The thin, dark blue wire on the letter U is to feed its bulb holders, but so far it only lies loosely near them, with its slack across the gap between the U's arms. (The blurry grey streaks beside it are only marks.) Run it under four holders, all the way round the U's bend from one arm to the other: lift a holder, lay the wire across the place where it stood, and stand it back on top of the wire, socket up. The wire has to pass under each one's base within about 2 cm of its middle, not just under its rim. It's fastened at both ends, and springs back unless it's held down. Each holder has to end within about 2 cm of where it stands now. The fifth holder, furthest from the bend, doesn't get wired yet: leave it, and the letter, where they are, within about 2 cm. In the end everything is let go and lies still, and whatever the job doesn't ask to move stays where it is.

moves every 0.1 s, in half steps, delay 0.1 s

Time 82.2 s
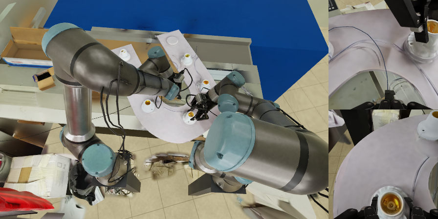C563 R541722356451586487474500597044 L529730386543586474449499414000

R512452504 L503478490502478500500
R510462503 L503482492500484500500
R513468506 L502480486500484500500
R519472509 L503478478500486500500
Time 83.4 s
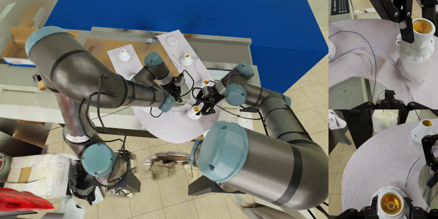C563 R547712358451586487474500597044 L529723377547587484469499405000

L503498460500470498500
L504500458500468500500
L505498464500472500500
L505498462500470500500
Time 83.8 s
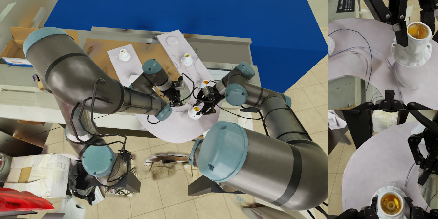C563 R547711358451586487474500597044 L529724372549587490481500402000

L503500460500470500500
L504500458500468498500
L503500462500472498500
L503500462500470498500
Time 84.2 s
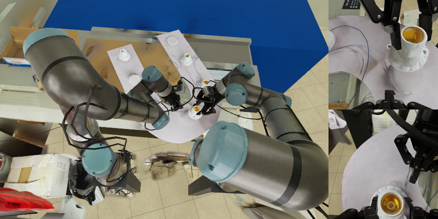C563 R547711358452587487474500597044 L530724367549587496494499400000

L503498460500470500500
L504500458500468500500
L503498464502472500500
L503500462502470500500
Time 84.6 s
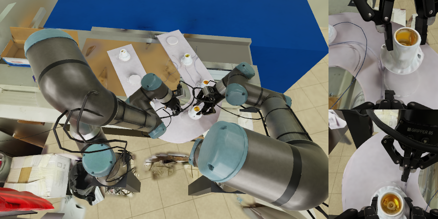C563 R547711358452587487474500597044 L530724363549587502506499400000

L503498462502470498500
L503500460500468498500
L503498464500472498500
L503498464500472498500
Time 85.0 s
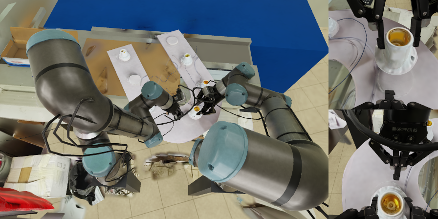C563 R547711358452587487474500597044 L530724358549587509519500402000

L502498468500474500500
L502500468500476500500
L502500472500478500500
L503500474500480498500
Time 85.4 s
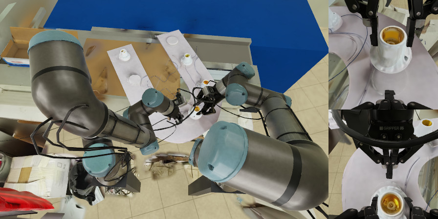C563 R547711358452587487474500597044 L531725354547587514529500404000

L503498476500482498500
L502498482500486498500
L502502486500486500500
L501506490500484500500
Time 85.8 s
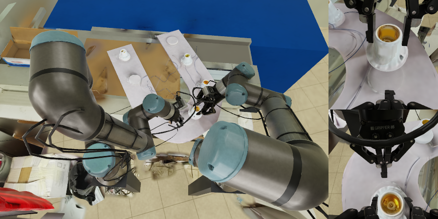C563 R547711358452587487474500597044 L531725351546587518537500407000

L501508492500484500500
L501510494500482500500
L501510494500482500500
L501510494500484500500
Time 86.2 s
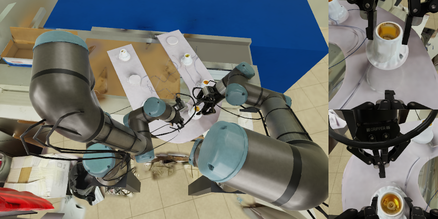C563 R547711358452587487474500597044 L531726350545587521543500410000

L501508496500486498500
L501508496500488498500
L501508496500490498500
L501508496500490500500
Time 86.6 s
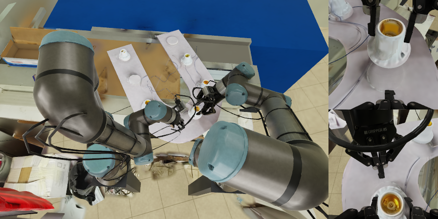C563 R547711358452587487474500597044 L531727349544587524548500412000

L501508496500490500500
L501506496500490500500
L501506496500490500500
L503506496500490500500
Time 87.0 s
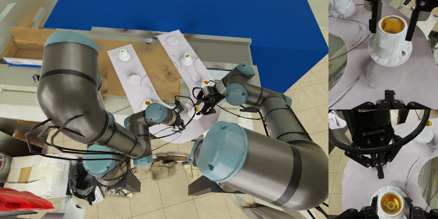C563 R547711358452587487474500597044 L531728349543587525552500414000

L503506496500490500500
L501506496500490500500
L501508496500490500500
L501508496500488500500
